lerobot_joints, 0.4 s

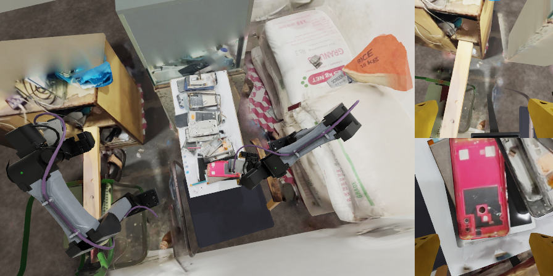R joints 104 81 45 -34 17 38, -24 -104 67, 20 38 -90, 89 -46 0, 93. L joints 12 77 96 -83 6 11, 273 438 302, 45 -1 -89, -2 -100 0, 93. Camera -12 50 1029, 18 -7 -98, -36 -93 0
{"right_j1.pos": 103.9, "right_j2.pos": 81.4, "right_j3.pos": 45.4, "right_j4.pos": -34.1, "right_j5.pos": 16.7, "right_j6.pos": 38.1, "right_grip.pos": 100, "left_j1.pos": 11.8, "left_j2.pos": 76.8, "left_j3.pos": 96.5, "left_j4.pos": -83.3, "left_j5.pos": 5.9, "left_j6.pos": 11.4, "left_grip.pos": 100}

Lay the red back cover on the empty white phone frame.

{"right_j1.pos": 104.8, "right_j2.pos": 79.5, "right_j3.pos": 41.0, "right_j4.pos": -27.2, "right_j5.pos": 18.7, "right_j6.pos": 35.2, "right_grip.pos": 100, "left_j1.pos": 11.8, "left_j2.pos": 76.8, "left_j3.pos": 96.5, "left_j4.pos": -83.3, "left_j5.pos": 5.9, "left_j6.pos": 11.4, "left_grip.pos": 100}
